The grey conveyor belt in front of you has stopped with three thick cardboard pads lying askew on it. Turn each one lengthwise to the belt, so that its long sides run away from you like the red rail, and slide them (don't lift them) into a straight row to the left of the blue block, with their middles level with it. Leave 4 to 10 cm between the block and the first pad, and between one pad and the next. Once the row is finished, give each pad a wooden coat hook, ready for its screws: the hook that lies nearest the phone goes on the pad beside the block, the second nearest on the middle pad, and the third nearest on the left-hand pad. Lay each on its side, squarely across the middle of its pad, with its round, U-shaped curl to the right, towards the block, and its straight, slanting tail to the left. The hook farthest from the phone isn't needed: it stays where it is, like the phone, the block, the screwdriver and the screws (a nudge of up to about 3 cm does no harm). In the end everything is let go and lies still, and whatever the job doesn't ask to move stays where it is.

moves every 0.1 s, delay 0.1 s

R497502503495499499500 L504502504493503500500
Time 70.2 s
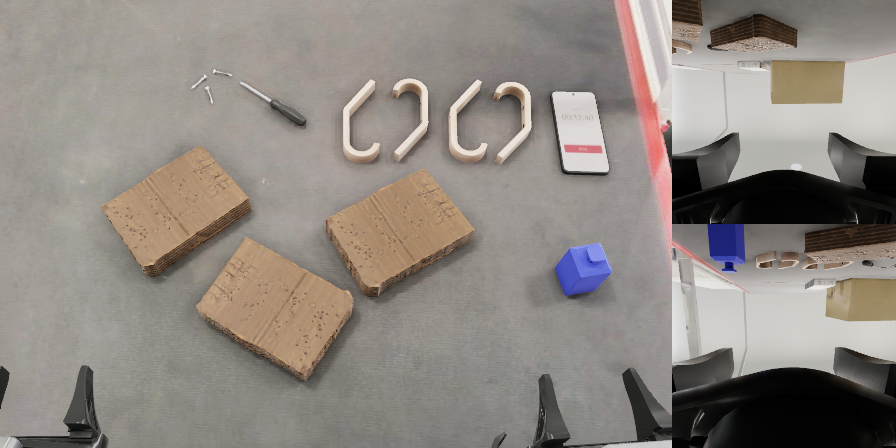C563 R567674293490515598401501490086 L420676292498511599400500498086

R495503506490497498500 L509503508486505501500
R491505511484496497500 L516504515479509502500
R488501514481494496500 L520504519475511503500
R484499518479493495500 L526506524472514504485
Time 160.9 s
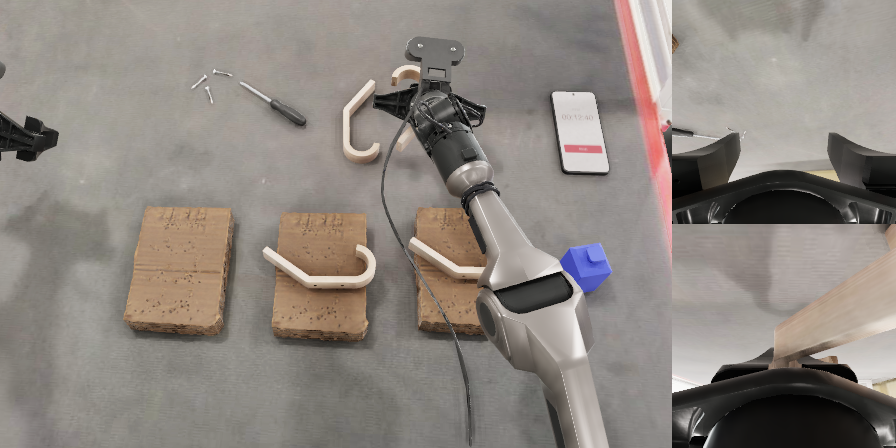C563 R534703411502571570400500503010 L392683376518581556405500530086

R499494502
R499497501
R500498501
R500498501
R487498491499499500491
R474499481497498499491
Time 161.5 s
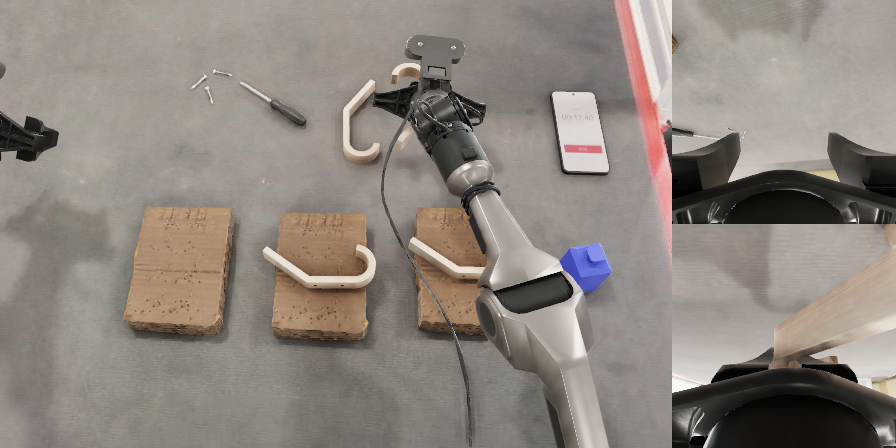C563 R534702411502571571400501503010 L392683376518581556405500530086

R459499469496497498491
R447497461495495497491
R440497455496495496491
R439497452496495496491
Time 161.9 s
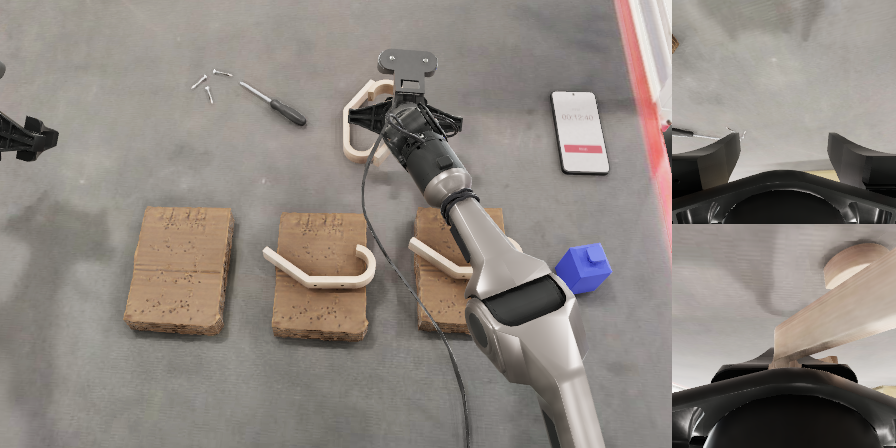C563 R522703402501574567400503499010 L392683376518581556405500530086

R440498450497495496491
R441499450498495496491
R442499450499495496491
R444499451500495496491
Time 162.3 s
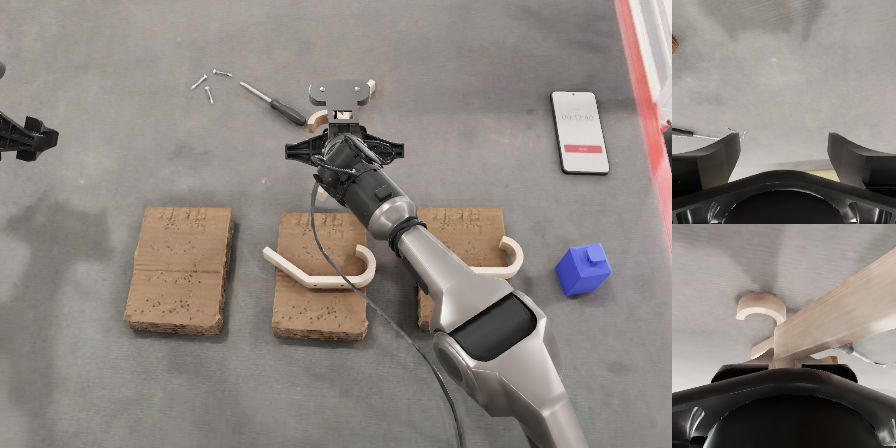C563 R499701386498576565401505491010 L392683376518581556405500530086

R445499451502495496491
R445499451503495496491
R445499452504496497491
R445499453505496498491
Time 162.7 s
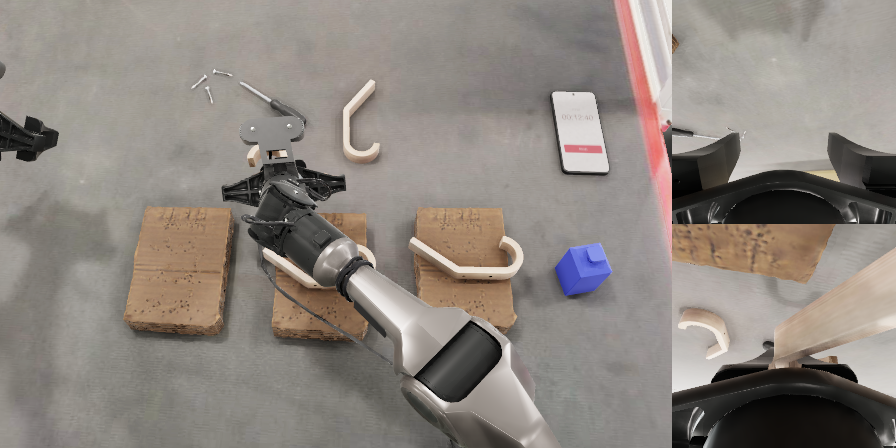C563 R478700370493575566402506483010 L392683376518581556405500530086

R445500454506497500491
R446504455507497501491
R455511462507498501491
R463514469507499501491
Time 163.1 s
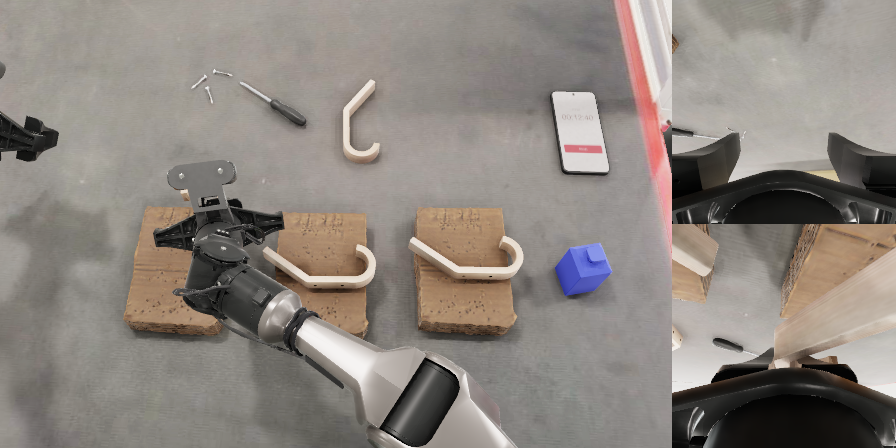C563 R457698355485570570403503476010 L392683376518581556405500530086

R481520484505501499491
R495525496504502498491
R504524504503503497491
R507522506503503496491
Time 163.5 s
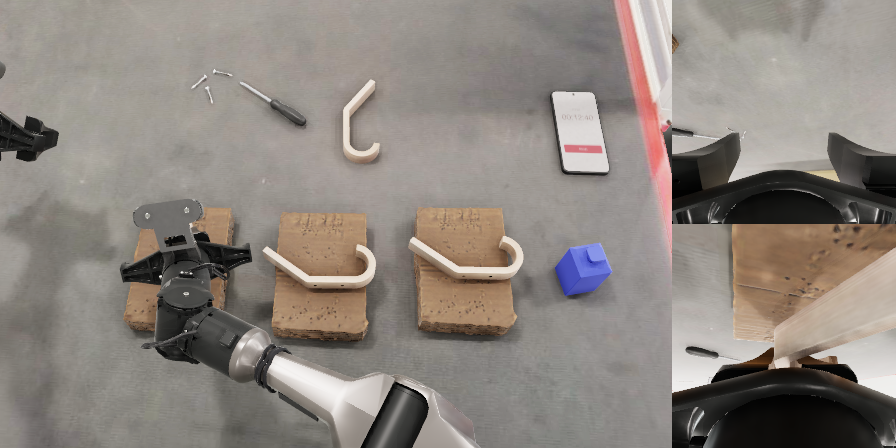C563 R448704348481567572403500474010 L392683376518581556405500530086

R508516505502502495529
R508511505502502495529
R508508504502502495522
R508507504502502495500
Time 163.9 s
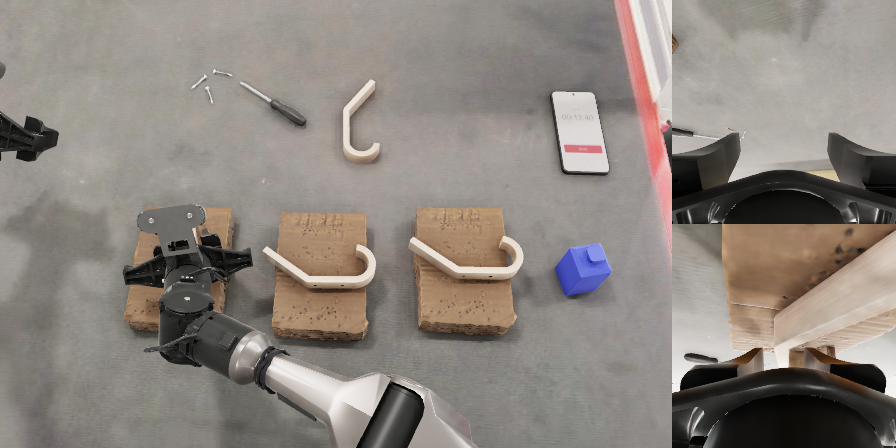C563 R448706348481567572403500475036 L392683376518581556405500530086

R508507504502502495500
R508507504502502495500
R509507504502502495500
R510496501502502495500 L511505493495497498500
R510484497502502496500 L523510487490493496500
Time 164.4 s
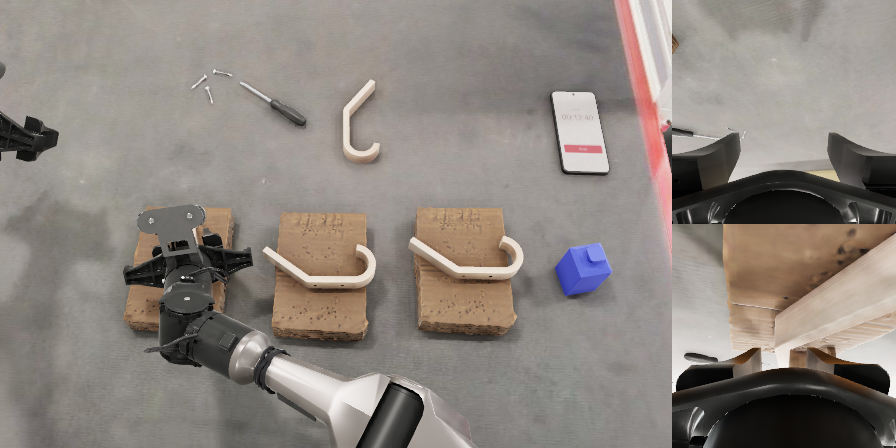C563 R448707348481566572403500475038 L392683376518581556404501529086

R527476500499504493510 L542518476483488494491
R544469505497506490510 L557522467478485493491
R563475514494509488521 L567525460475482495481
R578484523492511487517 L569527457474480497486
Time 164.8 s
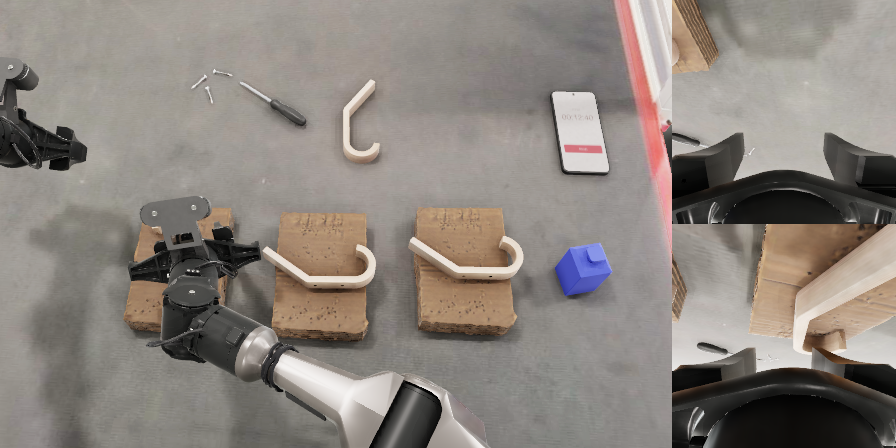C563 R454699348485568571403504476051 L405688369516588544402510516074

R585493527491513487525 L568527455476480502480
R586498527490513488517 L566527454477480506486
R584499526490513490514 L560525456481482511493
R582500525490512491506 L555524458484483514500
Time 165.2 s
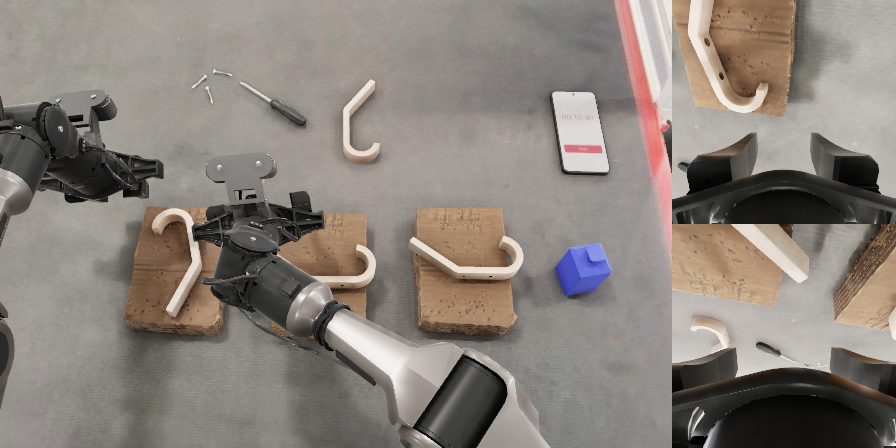C563 R478694356499575566402511486081 L429695356508597524401511492051

R582501524491512493500 L541520464488486514500
R581502523491513494500 L529517469491489514500
R581503523491513495500 L511512478494493511500
R579503523491513496500 L496509485495496509500
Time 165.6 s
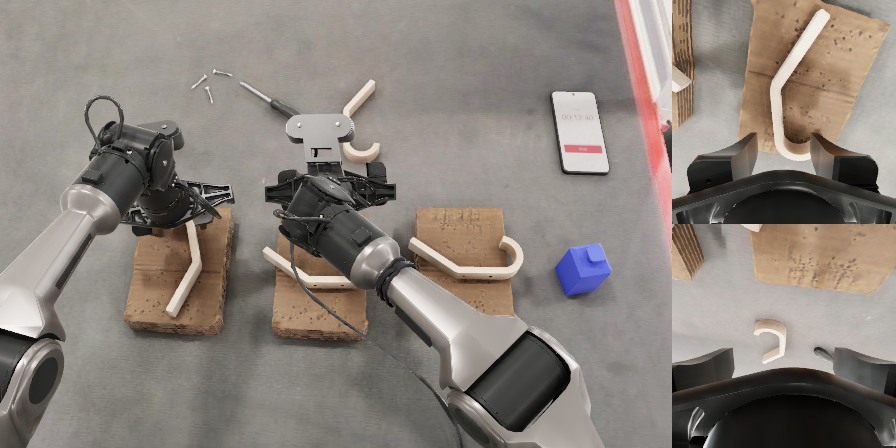C563 R503691364510580559401514498085 L447699347497599516403501478051

R579503522491513497500 L488508489495499508500
R578504522491513498500 L487507491496500507500
R577503522492512500500 L487506491496500507500
R575501523494512501500 L487506491495500507500
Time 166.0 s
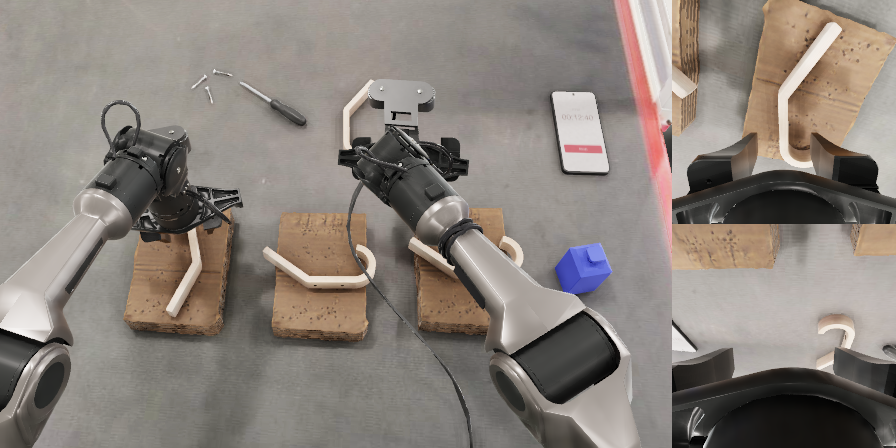C563 R528689373517584552402514510085 L448700346495599515403499475051

R574499524496512502500 L487506492496501507500
R572498524497512503500 L487506492496501507500
R571501524497511504500 L488506492496501507500
R571505525497510504500 L487506492496501507500
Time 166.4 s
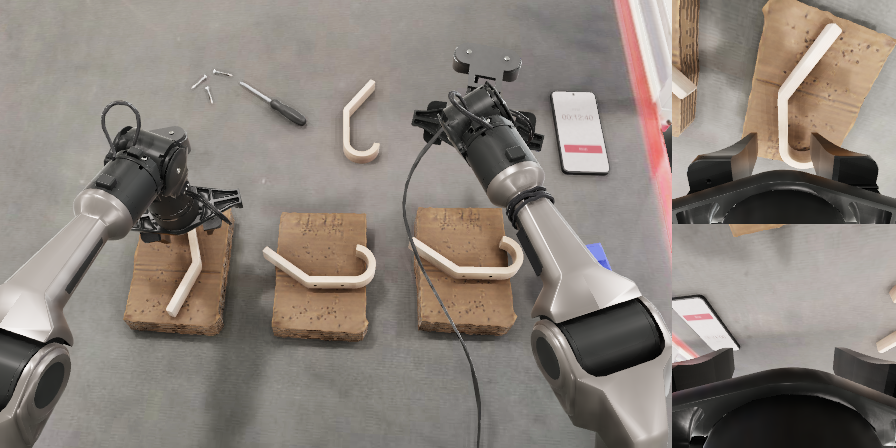C563 R552684381520585549403510523085 L448700346495599515403499475051

R571506526499509504500 L487506492496501507500
R570505527501508504500 L487506492496501507500
R563503525502507504500 L487506492496501507500
R557502524503506504500 L487506492496501507500
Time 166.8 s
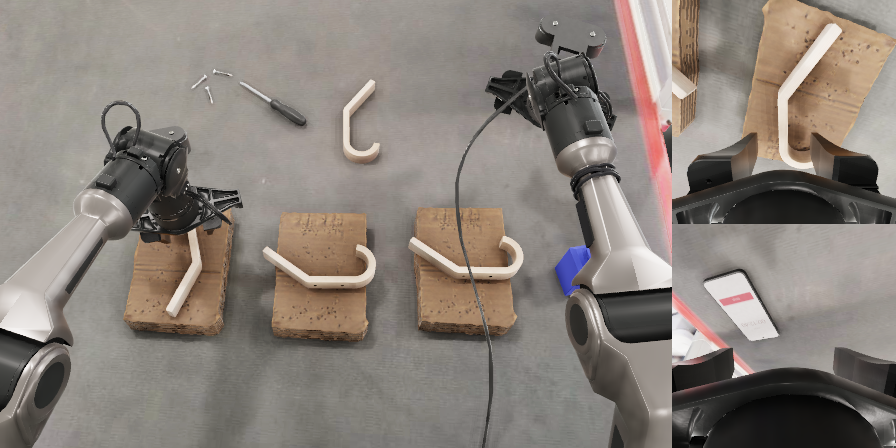C563 R576682390522584549406505534085 L448700346495599515403499475051

R551502521504505504500 L489505493496501506500
R548502520505504503500 L493504494497500504500
R530505513503502503500 L497503496
R513506507 L498503498
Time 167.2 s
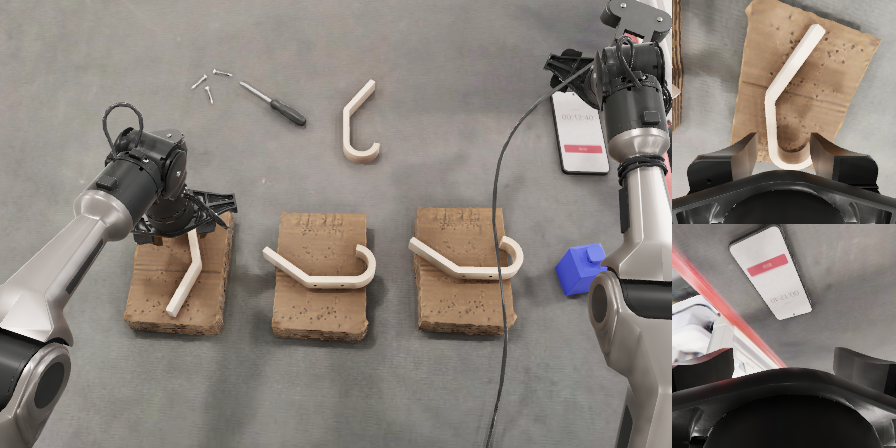C563 R594680397524582553409500541085 L445701345491599514403494476051

R500507504 L498502498
R495506503 L498502498
R493506503 L498502498
R493506503 L498502498
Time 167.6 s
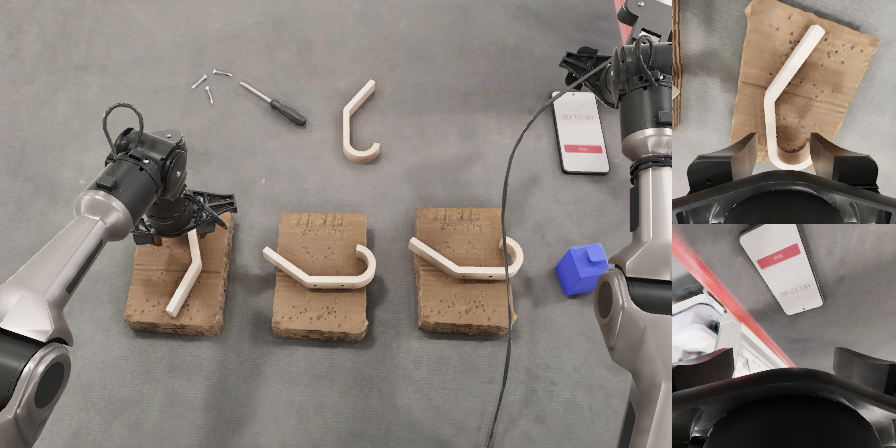C563 R598680398524581553409499542085 L445701345490599514403494476051

R493506503 L498502498
R493506503 L498502499
R493507503 L499502499
R493507503 L499502499
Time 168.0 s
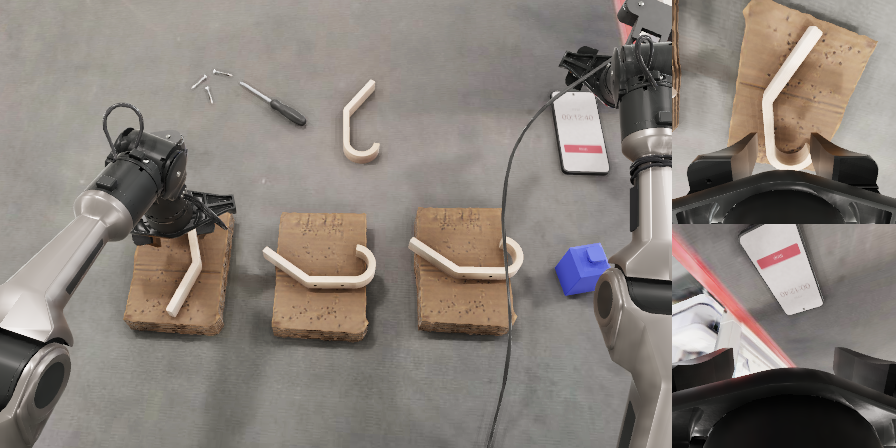C563 R598680398524581553409499542085 L445701344490599513403493475051

R493507503 L500502500
R492507503 L500502499
R493507503 L500502500
R494506503 L500502500
R495505502 L500502499
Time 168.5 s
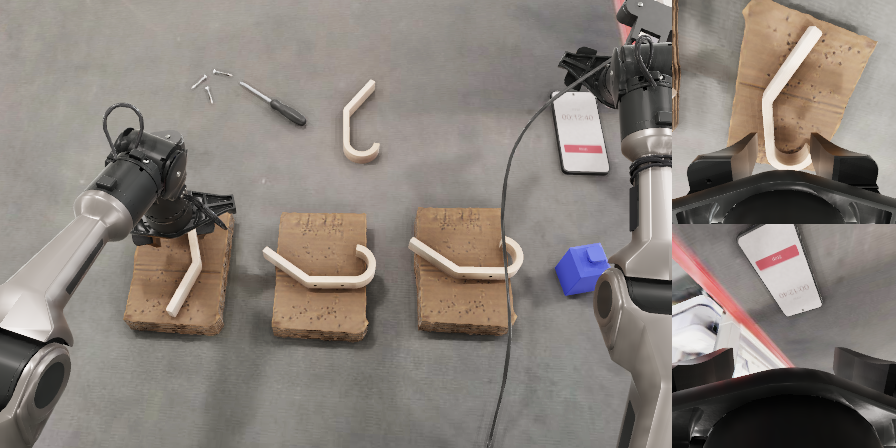C563 R597681398523582553409499542085 L445701344490599513403493475051

R495504502
R496504502
R496504502 L500502500
R495504502
R495504502
R495504502
R496504502
R496504502
R496504502
R497503502
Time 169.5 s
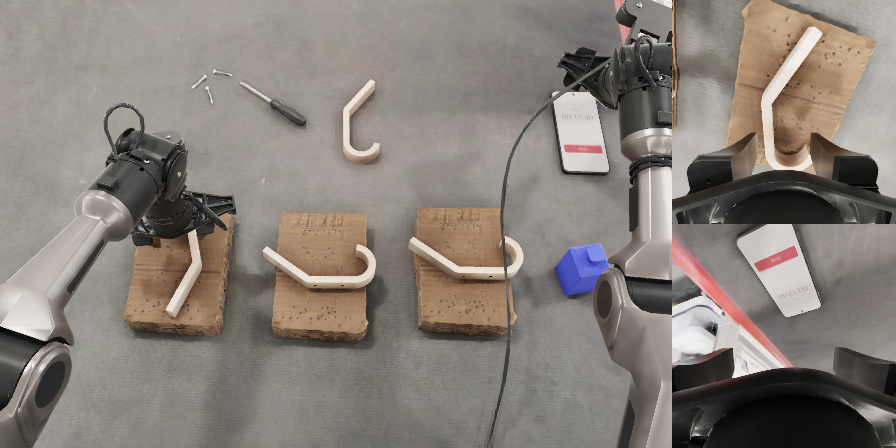C563 R597681398523582553409499541085 L445701344489599513403493475051

R497503502
R497503502
R497503502
R497503502
R497503502
R498503502
R498501502
R499499501
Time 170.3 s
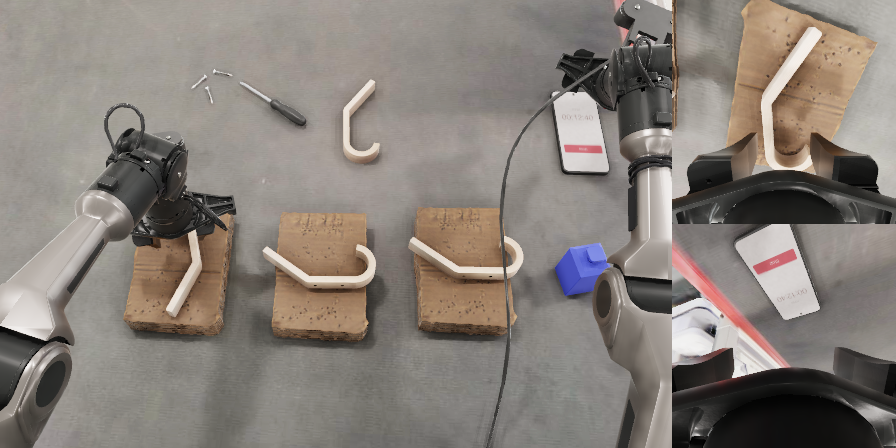C563 R597682398522582552409498541085 L444701344489599513403493475051

R499498501
R499498501
R499498501
R499498501
R499498501
R499498501
R499498501
R499498501 L508503502502498496500
R499498501 L516507505504497492500
R499498501 L515516505504497493500
R499498501 L512523504503497494500
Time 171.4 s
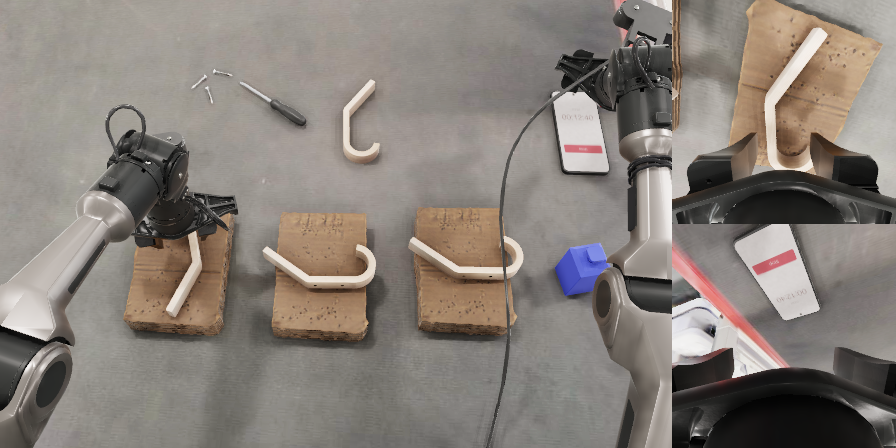C563 R597682398522582552409498541085 L446702344491599513404495474051

R499498501 L507524503502498496500
R499498501 L504521503501499497500
R499498501 L504513503501499498460
R499498501 L504507502502499498460
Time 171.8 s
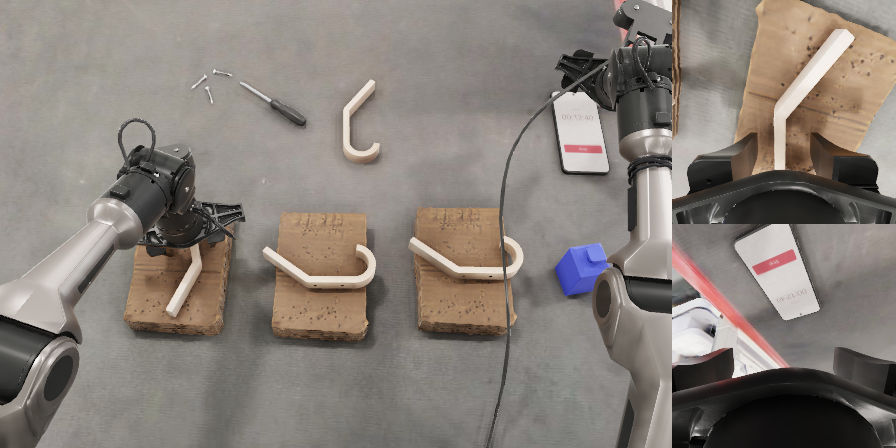C563 R597682398522582552409498541085 L447709345493599514404497473044

R499498501 L503503502502499498464
R499498501 L503502501501499498483
R499498501 L503501501501499498492
R499498501 L503501501501499498492
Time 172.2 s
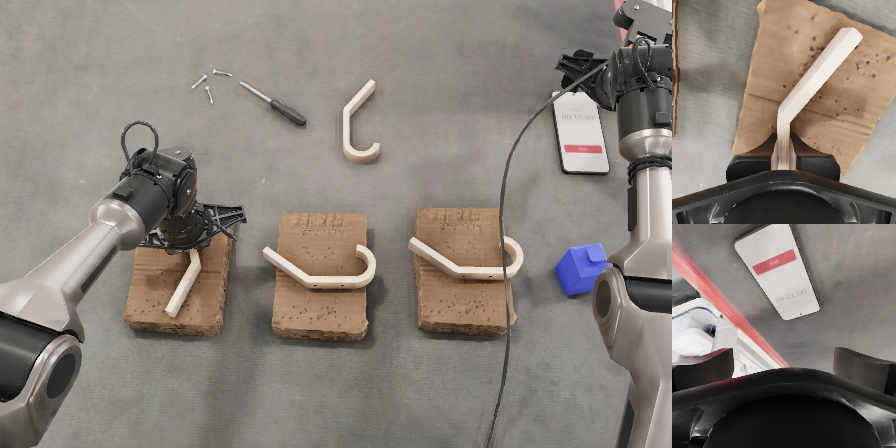C563 R597682398522582552409498541085 L448710345493599514404497473009

R499498501 L503501501501499498492
R499498501 L503493501501503498492
L503485500500506498492
L503484497499516499492
L503484495499524499492
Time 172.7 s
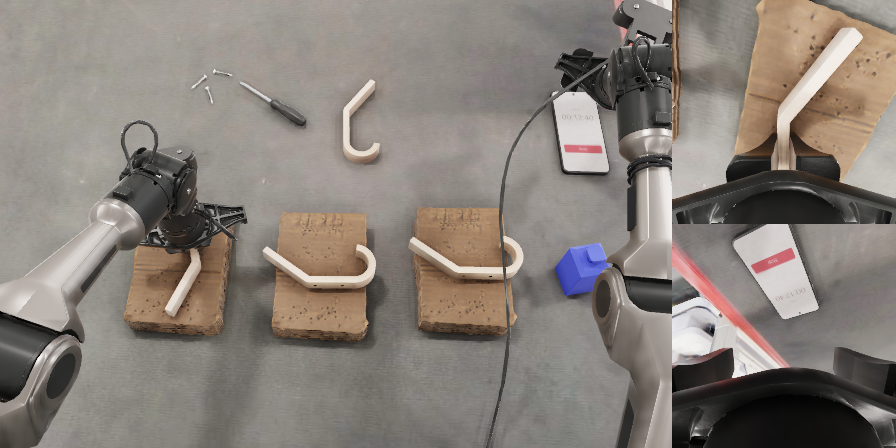C563 R596682398522582553409498541085 L448709345494599514403498476009

L503486493498531500492
L502489493498534500492
L501492491498535499492
L501492491498535499492
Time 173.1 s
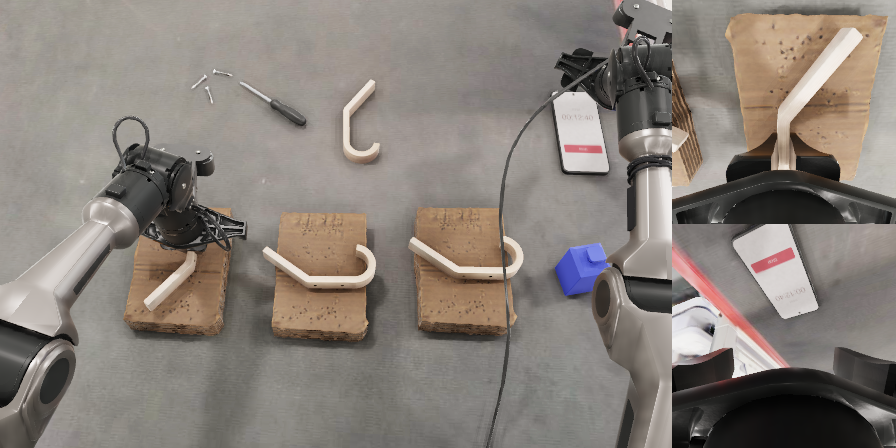C563 R596682398522582553409498541085 L449707343498599512401497510009

L502494490498536498492
L502494489498536498492
L502495489498536497492
L503495489498536497492
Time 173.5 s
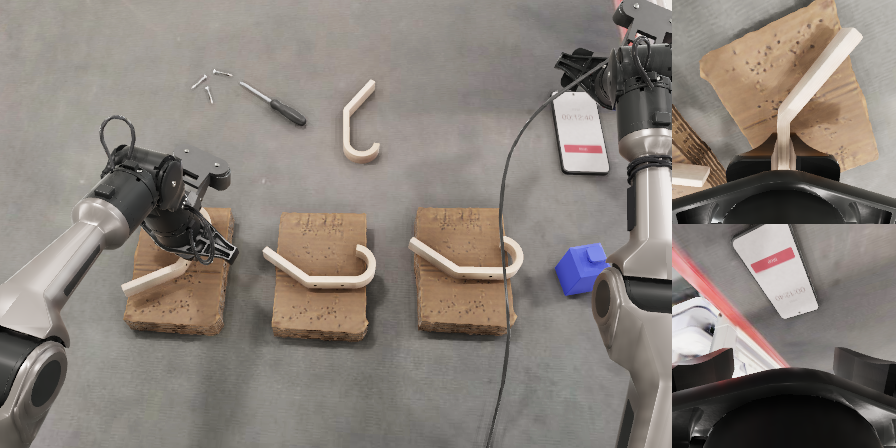C563 R596682398522582553409498541085 L449706341503600509413498549009

L503496489499536496492
L504496488500536496492
L504497488500535495492
L504497488500535495492
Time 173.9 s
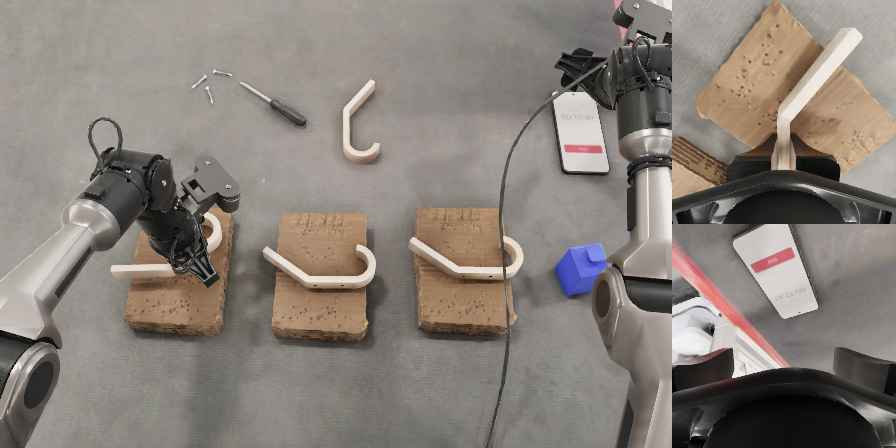C563 R596682398522582553409498541085 L449706339507600505439500579009

L504497489501535494492
L505498488501535494492
L505499489501531494492
L505500490501527494492
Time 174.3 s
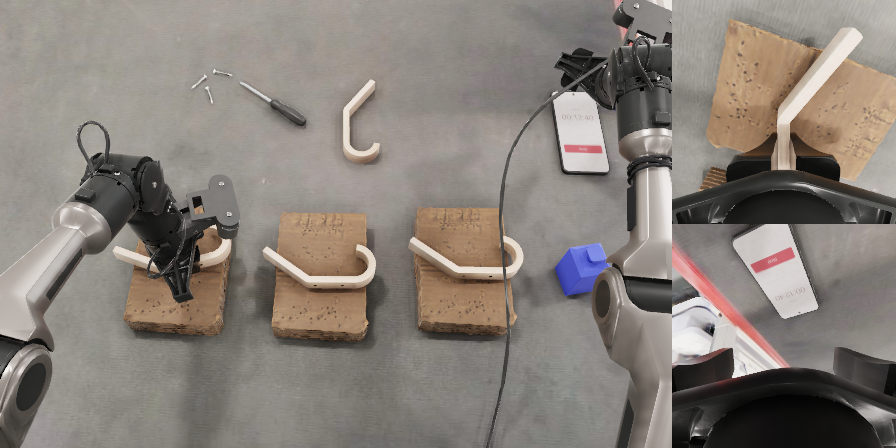C563 R596682398522582553409498541085 L449706337512599502475501597009

L505502491500519494492
L505504492500514494492
L505507495500507495492
L505509497500503496492
